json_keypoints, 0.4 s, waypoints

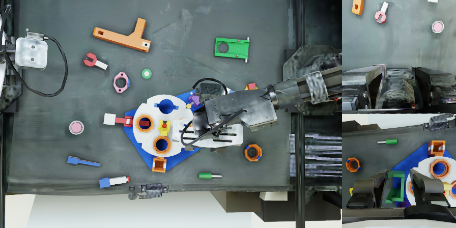R -184 -118 134, -33 -5 -94, 8 99 -8, 41. L -7 287 242, 0 -9 -100, -100 -1 0, 39. Camera -122 0 852, 3 -6 -100, 0 -100 6
{"right": {"points": [-143.7, -111.1, 247.4, -185.9, -147.8, 136.9, -181.2, -87.3, 131.8]}, "left": {"points": [-7.0, 297.4, 361.1, -36.3, 287.0, 241.5, 22.3, 287.3, 241.5]}}

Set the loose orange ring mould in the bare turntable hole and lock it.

{"right": {"points": [-180.2, -170.5, 234.7, -206.1, -215.3, 120.7, -203.1, -144.0, 114.5]}, "left": {"points": [-7.0, 297.5, 361.2, -36.6, 286.8, 241.6, 22.6, 287.1, 241.6]}}
